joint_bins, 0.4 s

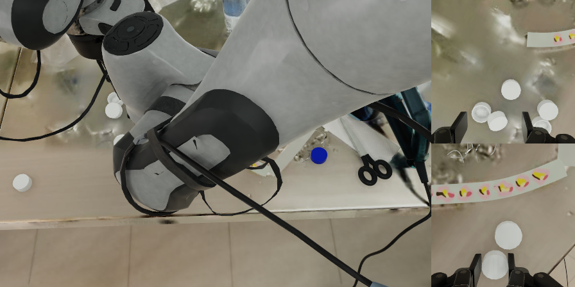R joints 67 28 -8 -119 9 145 106, 289 110 13, -4 -3 -100, -80 -60 5, 34. L joints -1 8 -17 -141 6 148 41, 455 229 73, 0 1 -100, -90 -43 0, 65. Camera -17 8 700, 47 7 -88, -3 -99 -10

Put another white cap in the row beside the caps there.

130 106 124 119 122 114 129 130 128 128 128 128 128 128 128 187
